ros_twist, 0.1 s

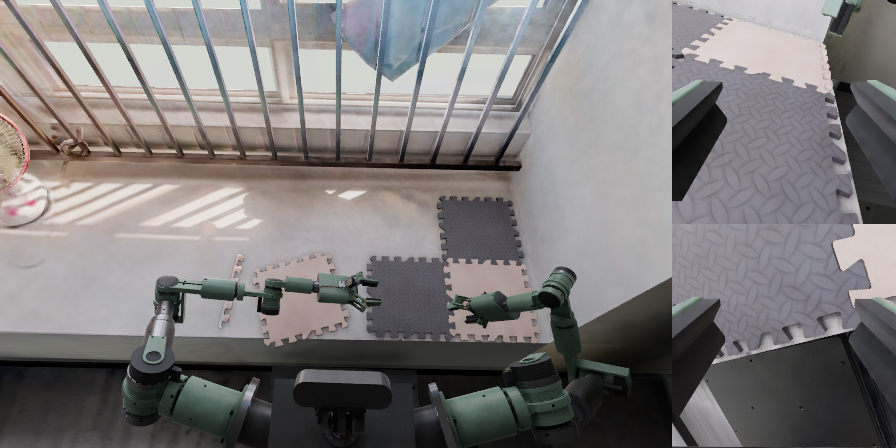R 314 -360 131, 16 43 -89, -40 -80 -46, 60. L 370 -101 141, 3 -97 -25, -97 -9 23, 59. Camera -107 -1 1380, 51 3 -86, 4 -100 -1

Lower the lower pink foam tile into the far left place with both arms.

right_twist: {linear: {x: 0.000, y: 0.000, z: 0.000}, angular: {x: 0.00, y: 0.00, z: 0.00}}
right_gripper: {position: 0.060}
left_twist: {linear: {x: -0.009, y: 0.325, z: -0.060}, angular: {x: -0.04, y: -0.05, z: 0.27}}
left_gripper: {position: 0.060}
